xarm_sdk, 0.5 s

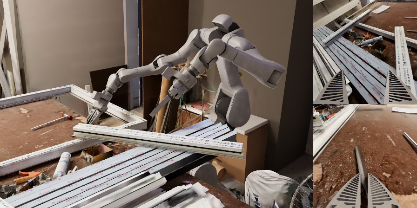R 738 -317 28, 62 32 -71, 45 -89 -1, 17. L 532 357 330, 68 -10 -72, -40 -88 -25, 119. Camera 997 1693 887, -31 -89 -34, -94 34 0
right.set_servo_cartesian([737.7, -316.8, 27.6, -179.4, -44.5, 26.2])
right.set_gripper_position(120)
left.set_servo_cartesian([532.5, 357.2, 329.9, -161.0, -40.0, -37.0])
left.set_gripper_position(840)

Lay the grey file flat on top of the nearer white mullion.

right.set_servo_cartesian([720.9, -281.5, 141.8, -179.9, -45.1, 31.9])
right.set_gripper_position(0)
left.set_servo_cartesian([532.5, 357.1, 329.8, -160.9, -39.9, -37.0])
left.set_gripper_position(850)
